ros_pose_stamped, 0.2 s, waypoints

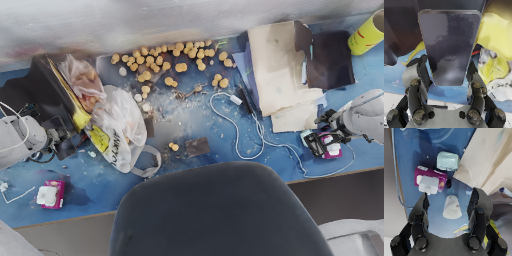R 267 -461 128, 0 0 -100, 95 31 0, 74. L 386 427 77, 12 4 -99, 33 -94 0, 65. Camera 184 -1 1009, 18 -3 -98, -16 -99 0
right_pose: {position: {x: 0.2665, y: -0.4609, z: 0.1278}, orientation: {x: 0.587, y: 0.809, z: 0.001, w: 0.001}}
right_gripper: {position: 0.0743}
left_pose: {position: {x: 0.3860, y: 0.4269, z: 0.0766}, orientation: {x: -0.984, y: -0.166, z: -0.061, w: 0.010}}
left_gripper: {position: 0.0653}

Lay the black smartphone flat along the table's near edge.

right_pose: {position: {x: 0.2629, y: -0.4526, z: 0.1286}, orientation: {x: 0.583, y: 0.813, z: -0.001, w: -0.001}}
right_gripper: {position: 0.0750}
left_pose: {position: {x: 0.3871, y: 0.4256, z: 0.0769}, orientation: {x: -0.984, y: -0.165, z: -0.062, w: 0.009}}
left_gripper: {position: 0.0554}
